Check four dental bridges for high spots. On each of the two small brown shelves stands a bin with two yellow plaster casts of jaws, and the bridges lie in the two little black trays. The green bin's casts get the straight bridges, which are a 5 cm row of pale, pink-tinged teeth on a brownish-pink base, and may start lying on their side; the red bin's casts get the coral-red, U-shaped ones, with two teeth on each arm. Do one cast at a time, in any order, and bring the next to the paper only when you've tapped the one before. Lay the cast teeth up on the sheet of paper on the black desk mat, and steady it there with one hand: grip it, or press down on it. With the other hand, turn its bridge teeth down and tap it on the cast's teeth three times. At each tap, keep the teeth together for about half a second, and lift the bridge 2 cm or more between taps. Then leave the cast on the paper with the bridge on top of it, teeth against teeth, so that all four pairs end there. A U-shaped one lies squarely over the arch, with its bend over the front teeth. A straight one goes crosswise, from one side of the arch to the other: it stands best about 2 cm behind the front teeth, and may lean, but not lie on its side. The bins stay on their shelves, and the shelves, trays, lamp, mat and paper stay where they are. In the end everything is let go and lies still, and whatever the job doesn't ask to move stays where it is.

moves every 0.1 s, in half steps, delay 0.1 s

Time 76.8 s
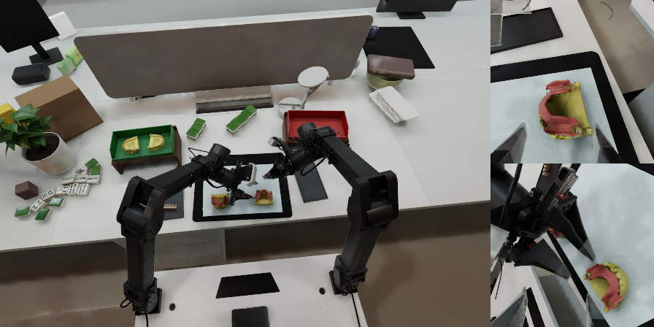C557 R515685359422560485547573549048 L503704354580560489485502401055

R483466494469514508490 L436464492501500510500
R483466496469514508490 L432476492502500515500
R482466495467514507492 L425480490503498518500
R482466495469514508500 L424484492503498521500
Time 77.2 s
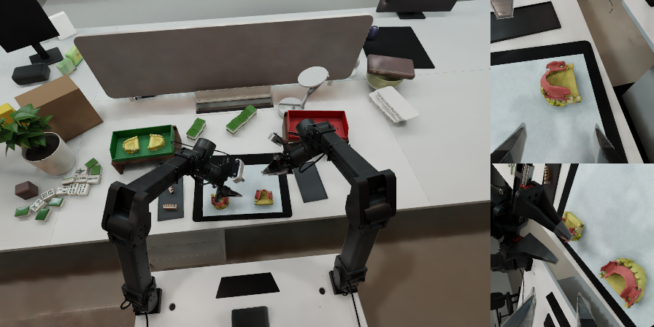C557 R513682360420558483552580531033 L491697353576564490486501401055

R482466495469514508500 L423490491503498521495
R482466495467514507500 L419496489505498522495
R482466495469514508500 L419498489503498521490
R482466495469514508500 L420502487502498523490
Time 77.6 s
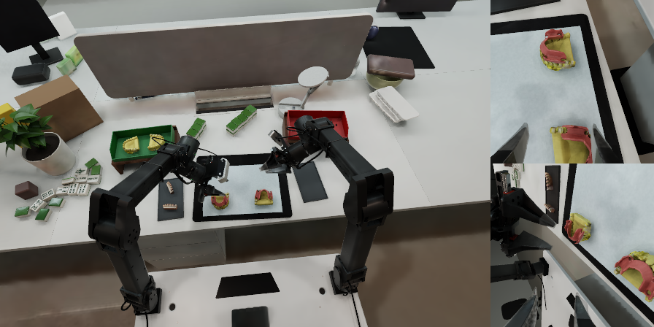C557 R512679361419556481555583513031 L476695352569572493489501401049

R481464497467514507500 L419504486502498523490
R481466497468514506500 L420504487502498523493
R482466495470514507500 L420508487500498522500
R481466497469516508500 L420510484500500522500
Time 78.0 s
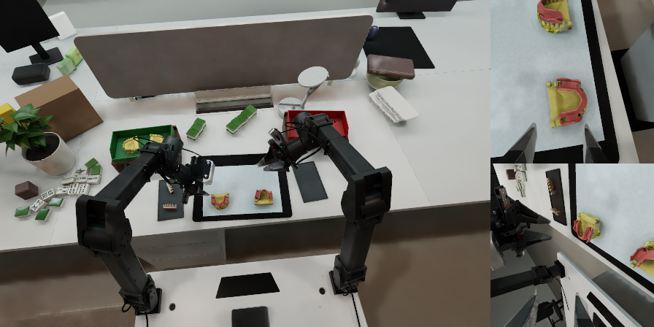C557 R510676362418554480556583494031 L462695351561579495492500400037

R481466497469514508500 L420510484500500522500
R479466499469514508500 L420512484502500523500
R481466497467514507500 L420514484502500523500
R481466497470514507500 L423514484500500522500
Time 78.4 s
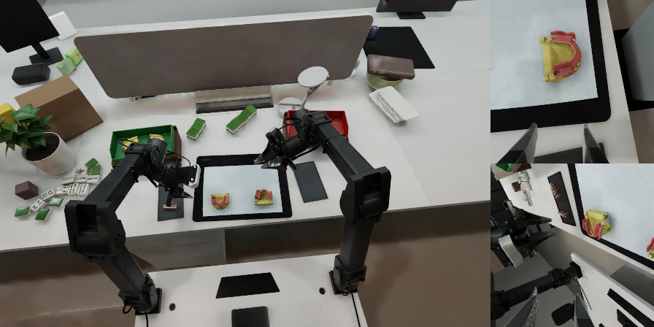C557 R508673363417552480555580475031 L448697349552586497494500400037

R481468497470514507500 L423518484499498523500
R481466497469514508500 L421520483499498523500
R479466499469514508500 L423520484500500522500
R485472498479508508500 L452512490500502514500
